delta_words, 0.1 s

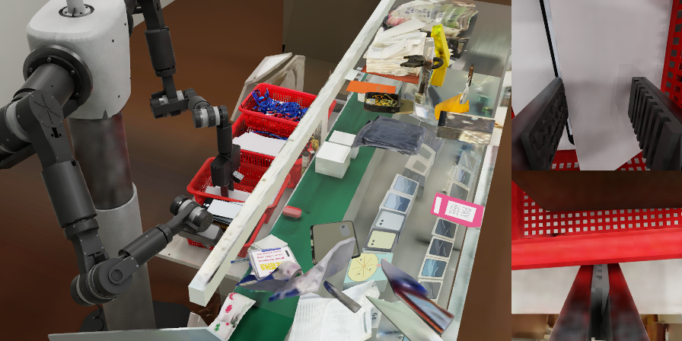R -143 1310 1377, 19 88 43, 91 0 -41, 0. L -92 1307 1620, 2 100 -8, -38 -7 -92, 35. Camera 1366, 0 60 80, 100 0 0

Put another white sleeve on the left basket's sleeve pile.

R up 2 away 2 tipaway 0 L left 3 up 6 near 7 ccw 3 close 2
